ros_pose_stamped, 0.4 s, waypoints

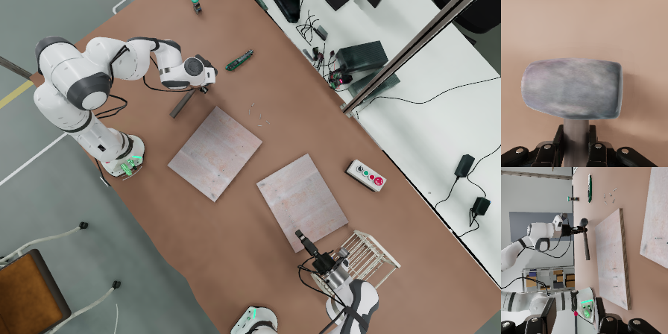R 384 -261 270, -2 97 -26, 1 -26 -97, 44. L 456 575 42, -1 26 -97, 24 -94 -26, 26. Camera 325 -31 1357, 7 9 -99, 78 -62 0
right_pose: {position: {x: 0.3839, y: -0.2610, z: 0.2700}, orientation: {x: -0.793, y: -0.009, z: 0.005, w: 0.610}}
right_gripper: {position: 0.0438}
left_pose: {position: {x: 0.4560, y: 0.5750, z: 0.0424}, orientation: {x: -0.984, y: -0.121, z: -0.012, w: 0.131}}
left_gripper: {position: 0.0259}

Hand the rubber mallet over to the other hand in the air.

right_pose: {position: {x: 0.3839, y: -0.2608, z: 0.2701}, orientation: {x: -0.793, y: -0.009, z: 0.005, w: 0.610}}
right_gripper: {position: 0.0443}
left_pose: {position: {x: 0.4376, y: 0.4193, z: 0.0765}, orientation: {x: -0.992, y: -0.120, z: -0.016, w: -0.036}}
left_gripper: {position: 0.0000}
